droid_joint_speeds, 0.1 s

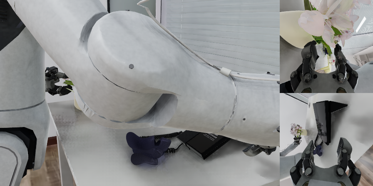R joints -51 -44 60 -54 15 -35 72, 473 -285 101, 26 84 -48, 34 -54 -77, 73. L joints 141 -76 -108 -95 -23 -54 -40, 167 321 110, 91 -42 -4, -4 -18 98, 49. Camera 9 -720 379, 39 87 -29, 91 -41 0

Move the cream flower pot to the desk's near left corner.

[0.00, 0.00, 0.00, 0.00, 0.00, 0.00, 0.00, 0.38, 0.03, -0.22, -0.25, 0.08, -0.25, -0.05, -0.58, 0.51]
